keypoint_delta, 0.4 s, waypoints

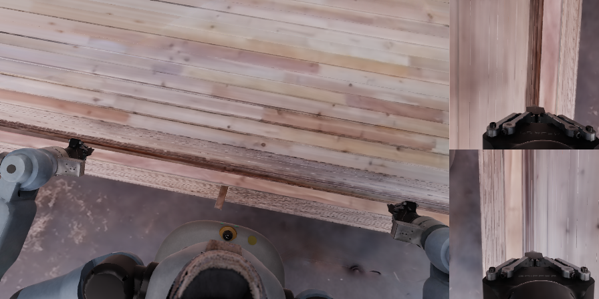R 492 962 76, 7 92 39, 17 -40 90, 0. L -412 960 249, 8 92 39, -17 40 -90, 0. Camera 1628, 0 97 25, 100 0 0

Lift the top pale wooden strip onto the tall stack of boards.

R501570524482524393504505519 L506572523477524392502506518
